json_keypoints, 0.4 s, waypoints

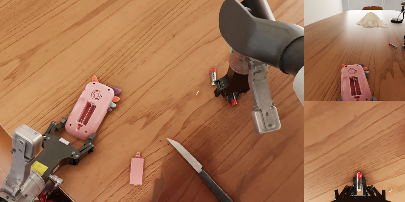R 514 -69 13, -4 -2 -100, -41 91 0, 10. L 362 243 19, 88 -30 -38, -33 -95 0, 63. Camera 109 32 844, 39 8 -92, 19 -98 0
{"right": {"points": [518.8, -66.1, 133.3, 519.5, -82.6, 13.5, 507.5, -55.6, 13.4]}, "left": {"points": [256.6, 279.7, 64.2, 348.0, 203.9, 19.1, 375.2, 282.7, 18.9]}}

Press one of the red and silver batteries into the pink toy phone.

{"right": {"points": [514.2, -64.3, 171.6, 512.2, -70.7, 51.4, 510.1, -50.8, 52.0]}, "left": {"points": [256.5, 280.1, 64.3, 349.4, 208.9, 19.2, 373.5, 277.8, 19.3]}}
